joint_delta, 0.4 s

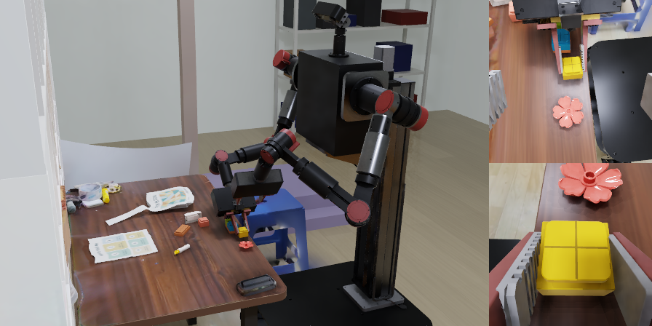R joints 119 -107 -89 -56 34 81 -88, 361 46 29, 0 76 -65, 100 1 1, 31. L joints -117 -70 129 -114 -65 86 38, 369 140 183, -7 -68 -73, -100 10 0, 69. Camera 946 1676 904, -32 -88 -34, -94 34 0

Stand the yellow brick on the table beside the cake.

R497503499518502481485493 L500500500500500500500499
